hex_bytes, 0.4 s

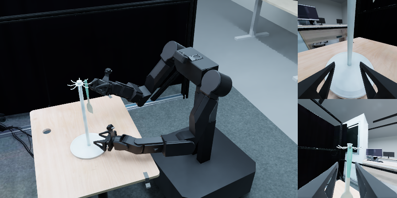R -287 864 1373, -46 -48 -75, -83 -7 55, 44. L -273 1136 1280, -94 10 31, 31 -1 95, 64. Base. Camera 1219, 0 56 83, 100 0 0

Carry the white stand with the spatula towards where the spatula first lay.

85580077E7FE7F87FF8D082281D8237F380780E591800800800
